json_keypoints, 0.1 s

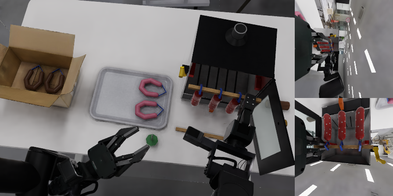R 466 -198 193, 97 -22 0, 0 0 100, 10. L 309 68 214, 63 -75 18, -77 -64 0, 44. Camera 153 21 894, 37 6 -93, 17 -99 0
{"right": {"points": [348.9, -171.3, 193.6, 465.8, -198.1, 178.3, 465.9, -198.2, 208.3]}, "left": {"points": [233.2, 158.4, 192.2, 284.7, 47.6, 214.0, 333.5, 88.6, 214.1]}}

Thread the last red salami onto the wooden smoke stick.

{"right": {"points": [355.0, -171.7, 193.5, 471.9, -198.7, 183.2, 472.0, -198.8, 203.2]}, "left": {"points": [233.3, 158.5, 192.2, 284.4, 47.3, 214.1, 334.0, 89.0, 214.1]}}
